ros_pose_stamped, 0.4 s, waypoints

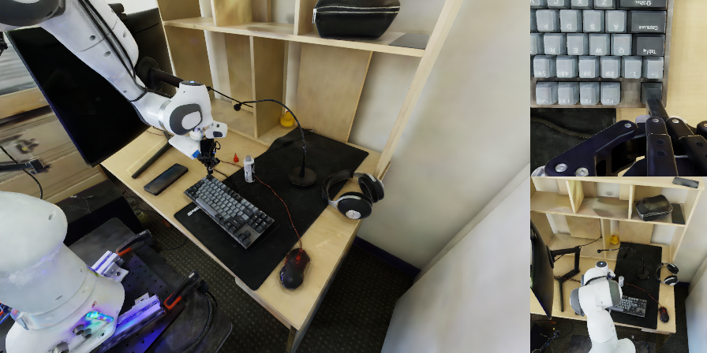R 511 123 56, -3 1 -100, 12 99 1, 0. Camera 100 -455 617, 60 44 -66, 58 -81 -2
pose: {position: {x: 0.5105, y: 0.1228, z: 0.0561}, orientation: {x: -0.058, y: -0.998, z: -0.005, w: 0.015}}
gripper: {position: 0.0000}

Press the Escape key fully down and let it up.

pose: {position: {x: 0.5080, y: 0.1215, z: 0.0632}, orientation: {x: -0.061, y: -0.998, z: -0.002, w: 0.007}}
